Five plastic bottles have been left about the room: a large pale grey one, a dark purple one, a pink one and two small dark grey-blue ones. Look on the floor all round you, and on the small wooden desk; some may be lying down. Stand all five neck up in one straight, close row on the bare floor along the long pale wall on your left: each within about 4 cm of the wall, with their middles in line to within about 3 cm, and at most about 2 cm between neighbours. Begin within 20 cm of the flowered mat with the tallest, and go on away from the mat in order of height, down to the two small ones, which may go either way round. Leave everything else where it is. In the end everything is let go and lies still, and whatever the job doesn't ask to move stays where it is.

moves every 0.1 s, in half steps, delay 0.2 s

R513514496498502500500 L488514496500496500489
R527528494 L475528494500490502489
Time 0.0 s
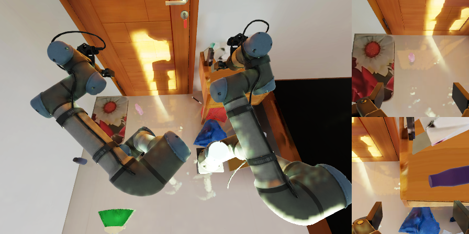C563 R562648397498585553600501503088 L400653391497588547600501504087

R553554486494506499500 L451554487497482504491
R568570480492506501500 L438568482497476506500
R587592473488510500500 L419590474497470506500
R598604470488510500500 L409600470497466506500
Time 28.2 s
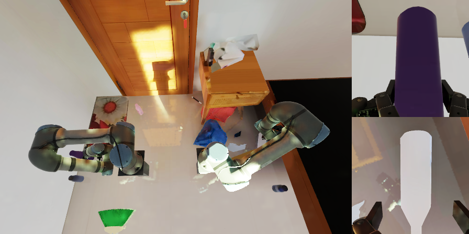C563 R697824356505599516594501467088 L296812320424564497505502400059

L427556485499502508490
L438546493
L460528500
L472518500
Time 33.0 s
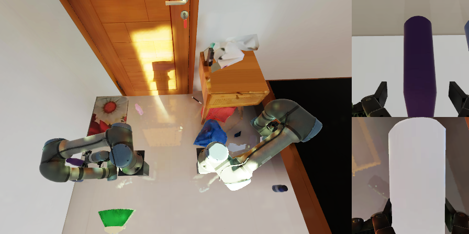C563 R697826367509598516596496471061 L292822315418557500500500400080

R449356502498508502490 L539450565490542472484
R421370490497518508490 L533456564490544474485
R405380486497522510490 L531456563490544474500
R390394479494526511490 L533460560491546478500
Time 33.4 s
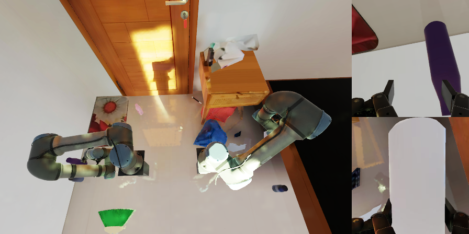C563 R690800369509599514595495471061 L300812326431571514475495403064

R386400479494528511490 L538458558493546479500
R378410477494530513490 L544458557495548481500
R374416475494530513490 L548456556495548481500
R368422476494530513490 L555456553496550483500
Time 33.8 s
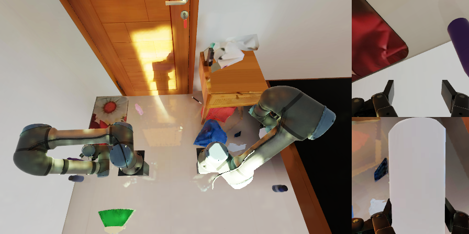C563 R670781365504600509589501455061 L307805337448581528448496415064

R366426476492530513490 L559456551498550486500
R364432479492530513490 L563456548500548488500
R364436479490530513490 L566456546502548488500
R360442479490530511490 L568456545503548490500
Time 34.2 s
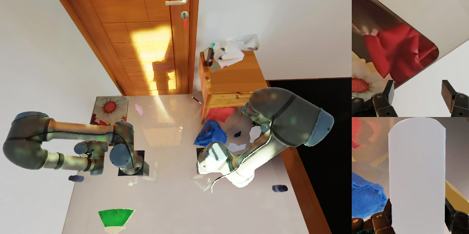C563 R649769361497600505581505441061 L316798346466586538426501432064

R358444478490528511490 L568456543503548490500
R355450480490526511490 L571456541505546493500
R355452482490524513490 L571456539505546493500
R353458482488522512490 L575456540507546493500
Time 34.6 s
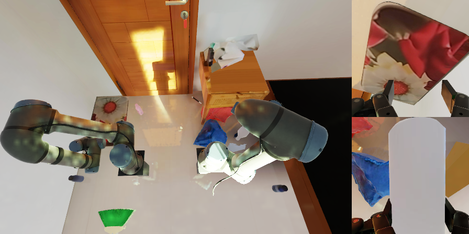C563 R620757356489599499566506425061 L330789355487587548408508461064

R353460482488520510490 L575456538507548493500
R351466481486514510490 L579454536507548495500
R351470483484510510490 L580452534509548495500
R349478485480500511490 L584450535509548495500
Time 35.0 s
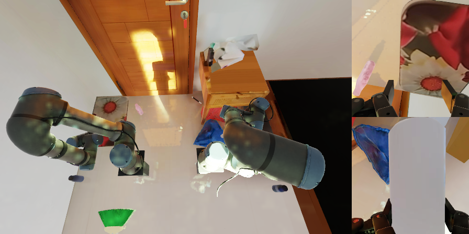C563 R593749353482598493555505416061 L344781362507585552402514490064

R348482487478496509490 L586450533511548496500
R349488483476486509490 L588448532511550496500
R347492479474484508490 L588448532513550494500
R348498475472476508490 L589446530513550494500
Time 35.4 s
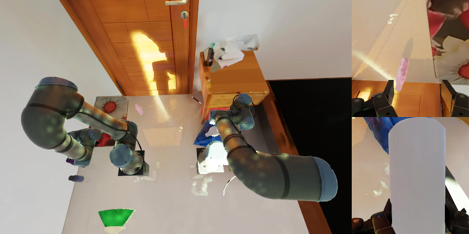C563 R566745350476595481554498416061 L360773368526581552404517521064

R350502475471474506490 L589446528513550494500
R349506481471470506490 L591446526515550494500
R348508489471470506490 L589446524515550494500
R350520503469470507490 L592446522515550494500
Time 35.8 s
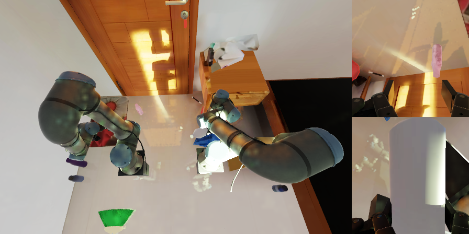C563 R538745346476589461567486427061 L377763373546575547416518552064

R354528516466470509490 L590444522515550494500
R361544536465474515490 L592446520515550494500
R366552546465478519490 L592448518515548494500
R378566556464484525490 L595450516515548492500
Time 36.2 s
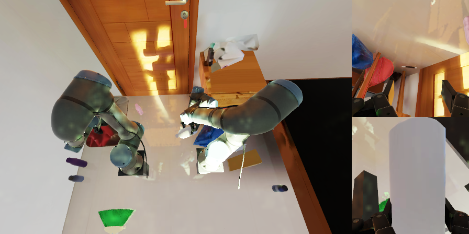C563 R511749347481578440580477444061 L394753377562569537438515577064

R383572563464488527490 L595452516515548492500
R394582571463496533490 L597454517515548492500
R399586576465500533490 L599458515515548492500
R409592577466506535490 L603470514515546492500
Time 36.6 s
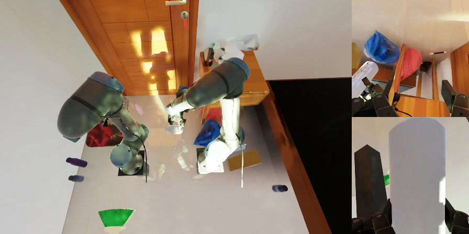C563 R489760357477559422588479458061 L411744380575563522465509593064

R411592578468508536490 L605480512515542494500
R422586571473510534490 L594504508509528495500
R432576564477510531490 L578520508504516499500
R450560547485510522490 L556532504
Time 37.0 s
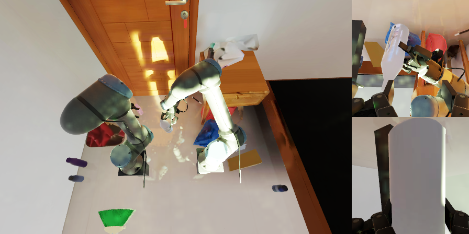C563 R474775370466537414591488459061 L428739383581558507490502599064

R459550540489510519490 L546528503
R476532525494506511490 L528520500
R483524520495504507490 L520514499
R493510507 L508506499
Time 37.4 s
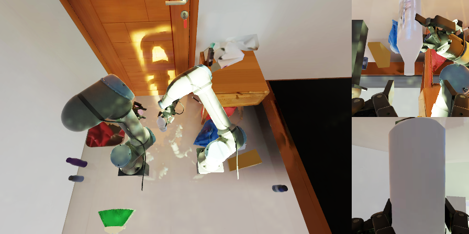C563 R462788380455520413589499454061 L441744383582558502497500600064

R495506503 L504504501
hold
hold
hold
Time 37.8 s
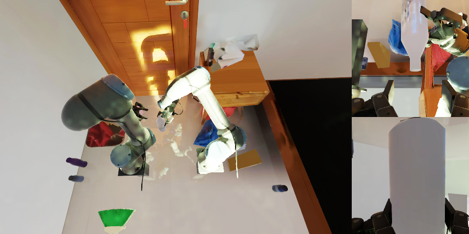C563 R461790382454518413588500453061 L442745383582558502497500600064

hold
L518512503
L536526501
L562542501
L571550501
L573550501
L567546500
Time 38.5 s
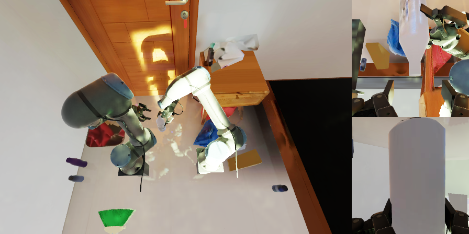C563 R461790382454518413588500453061 L450750384581558503497500600064

L553536500500500498488
L542528500500500498488
L524518500500500500479
L516510498498500500490
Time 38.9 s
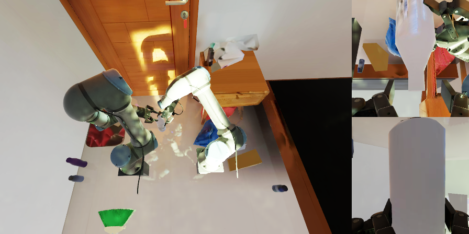C563 R461790382454518413588500453061 L461758384582557503497500600057

L506504499500500500460
L504502499500500500460
L500500500500500500460
L500500498500500500477
